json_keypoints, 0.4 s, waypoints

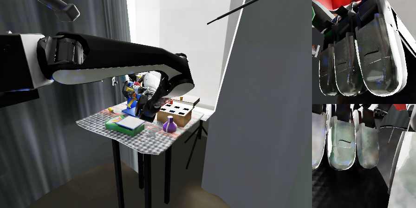R 460 37 174, -13 94 31, -80 8 -59, 14, tips 52 93 64, 58 56 70, 21 78 1, 33 77 -15, 45 76 -30. L 549 151 110, -27 -79 -55, 96 -18 -21, 12, tips 29 -98 67, 31 -62 74, 12 -85 1, 27 -83 -11, 43 -81 -24. Camera -200 -564 416, 75 55 -37, 59 -81 0
{"right": {"points": [475.5, -76.0, 137.0, 473.2, 35.8, 183.7, 445.9, 38.5, 163.5], "thumb": [52.3, 92.9, 63.9], "index": [57.5, 55.9, 70.1], "middle": [21.4, 78.4, 1.3], "ring": [33.2, 76.6, -14.6], "little": [45.5, 76.0, -30.3]}, "left": {"points": [580.6, 245.6, 176.6, 564.2, 148.1, 106.8, 533.2, 153.7, 113.7], "thumb": [28.5, -98.4, 67.0], "index": [30.7, -61.6, 73.8], "middle": [11.7, -84.8, 1.2], "ring": [27.5, -83.1, -11.3], "little": [43.4, -81.3, -23.8]}}

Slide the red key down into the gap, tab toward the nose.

{"right": {"points": [472.5, -77.4, 133.8, 465.2, 34.9, 176.5, 449.0, 36.5, 164.9], "thumb": [52.3, 93.0, 63.9], "index": [57.5, 55.8, 70.1], "ring": [33.1, 76.6, -14.6]}, "left": {"points": [581.4, 247.1, 177.2, 559.0, 151.1, 108.0, 539.8, 154.6, 112.2], "thumb": [28.4, -98.8, 67.2], "index": [30.7, -62.4, 73.5], "little": [43.3, -81.2, -23.8]}}
